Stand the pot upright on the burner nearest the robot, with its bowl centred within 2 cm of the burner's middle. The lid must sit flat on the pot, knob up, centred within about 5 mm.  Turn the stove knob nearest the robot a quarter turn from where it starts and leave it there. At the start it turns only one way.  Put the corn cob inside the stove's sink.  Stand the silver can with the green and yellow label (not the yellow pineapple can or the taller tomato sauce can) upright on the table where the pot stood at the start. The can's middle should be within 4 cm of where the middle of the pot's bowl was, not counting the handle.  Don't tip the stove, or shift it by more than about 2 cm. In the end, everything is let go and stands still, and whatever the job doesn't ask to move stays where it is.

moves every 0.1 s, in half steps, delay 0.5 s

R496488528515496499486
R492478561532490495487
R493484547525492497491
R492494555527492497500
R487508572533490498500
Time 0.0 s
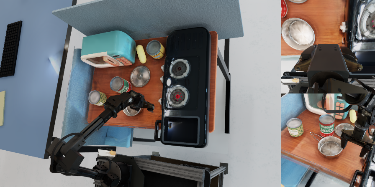C560 R400703287494600497401494514052

R486512582537490497500
R479516582537490499500
R482518581539490500500
R482518581539490498500
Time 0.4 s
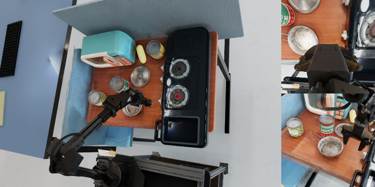C560 R399702294493599511401491510040

R483522577536490496500
R482522576535490498500
R482524570532492499500
R484526565529494498500
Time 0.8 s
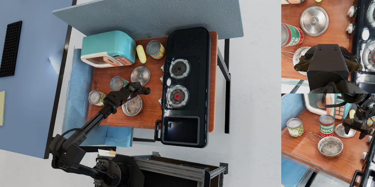C560 R397703308492593535401490503040

R482526557524494498500
R482522549521494502500
R481520538516492502500
R487516523508494501500
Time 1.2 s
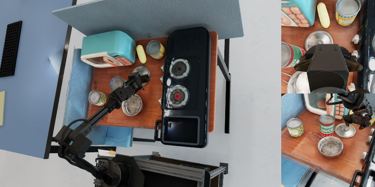C560 R394705323488580559401490493040

R488512519506496500500
R489510524509496499500
R489510524509496499500
R488512519509496499500
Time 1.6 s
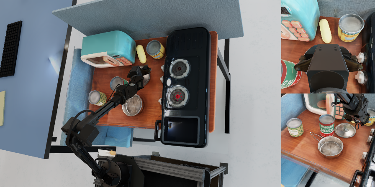C560 R393708333486567573401492489040

R489512517507496498500
R489512517506496500500
R489512517506496500500
R488510515
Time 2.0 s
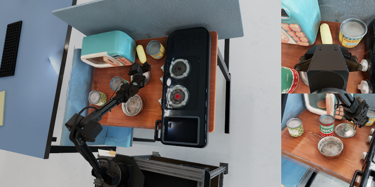C560 R392710337485562577401493487040

R490508509
R492504505
R492504505
R492504503
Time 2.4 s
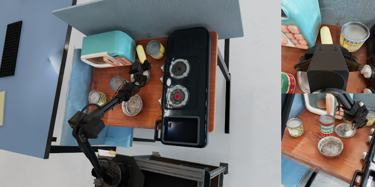C560 R391711340484558580401494485040

R492504503
R495504502
R495502502
R499500502
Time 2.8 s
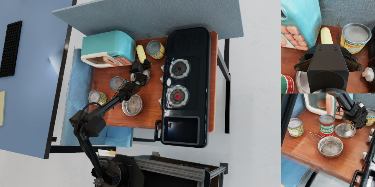C560 R391711341484557581401494484040

hold
hold
hold
hold
R503510510500504500500
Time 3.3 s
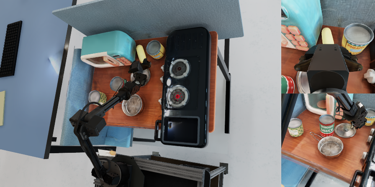C560 R390712342483557581402494483040

R504518517498506499500
R501518513
R496520511
R497514514
R498514512
R497508507
R498508506
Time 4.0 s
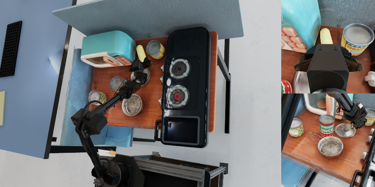C560 R390713344484556581401494485040

R499508508
R498510512
R496512509
R498508506497500501479
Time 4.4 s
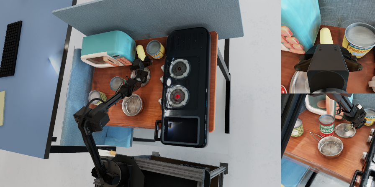C560 R390716346484557581401495484040

R500504500497500501479
R500502500498500499486
R501502498498500499488
R503500499499500497489
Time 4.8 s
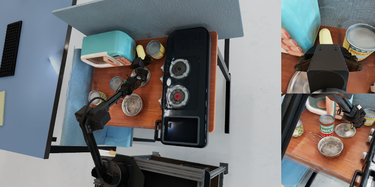C560 R389717348484557581401495484040

R501502498498500499489
hold
hold
hold
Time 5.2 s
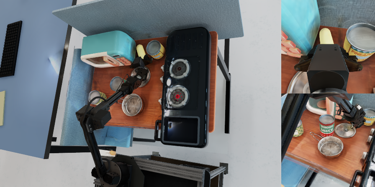C560 R389717349484557581401494485030

hold
R508480479
R513456460503500499490
R515446454
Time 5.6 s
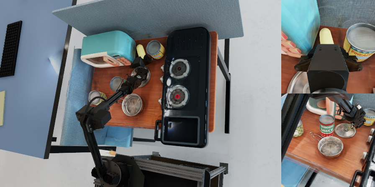C560 R389717349484557581401494485030

R517440461506504502490
R517456479506502502490
R511474493
R507488498
R503492499
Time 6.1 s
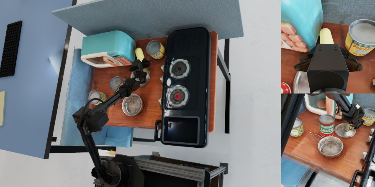C560 R388716344484559579401494484030

R504492500
R504490500
R504492500
R504494500
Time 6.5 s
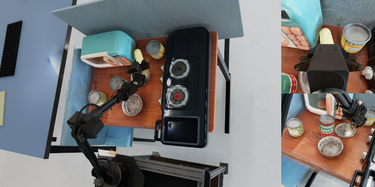C560 R390710340485558580401495485030

hold
hold
hold
hold
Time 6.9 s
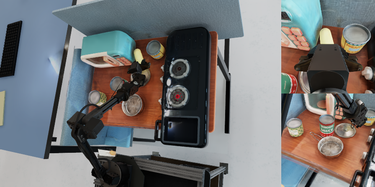C560 R391709340484558580401494485030

R495490490488504498490
R491480477474506494490
R499468474476508491490
R503462475482508491490
R510466469483514494490
R521468463485516494490
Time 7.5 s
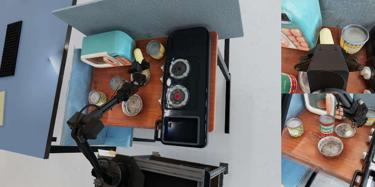C560 R391709339484559579401493485030

R519468456484518496490
R517468449481520499490
R519468443484522498490
R527466440488526498490
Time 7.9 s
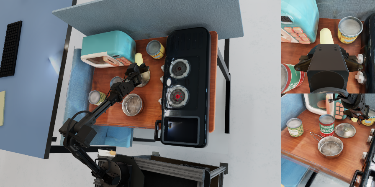C560 R393705333491573568400493494030

R521476457492520499490
R523480457494520500490
R530482445494528500490
R523486455496522500490
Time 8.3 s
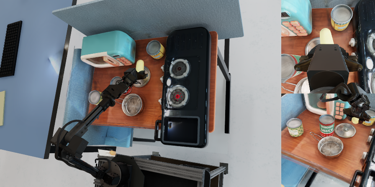C560 R395700323500582557401494509030

R527484457498524499490
R532486444496532499490
R525490456498522499490
R528488461503522497490
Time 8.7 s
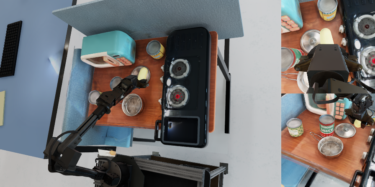C560 R400696313509586550404495526030

R536488451506532496490
R542488441507538494490
R544490442509538493490
R540494445507536492490
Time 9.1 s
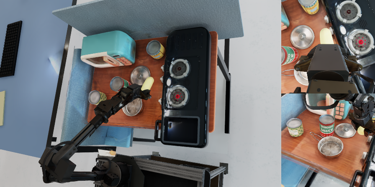C560 R406694302519588544411497545030

R540496447507536492490
R536498450507536492490
R536502451507536492490
R535510453505534491490
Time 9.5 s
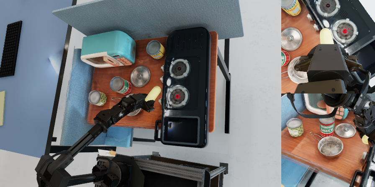C560 R411693292529587540422498563030

R532518455503532493490
R530520456501532492490
R526520459499532491490
R524524464499532491490
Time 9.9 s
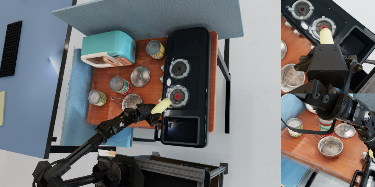C560 R419693281544584532442499581030

R523530468499532491490
R520532486499528491490
R519532501498528489490
R507544503496514494490
